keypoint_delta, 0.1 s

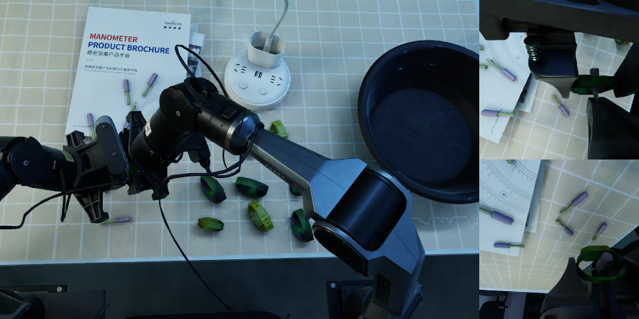R -117 738 211, -45 87 -19, 36 -2 -93, 51. L -142 736 197, 42 90 14, 36 -3 -93, 5. Camera 851, 8 95 31, 100 -9 0

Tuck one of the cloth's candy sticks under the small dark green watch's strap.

R500500500504500490496500509 L503502503499499510502498500
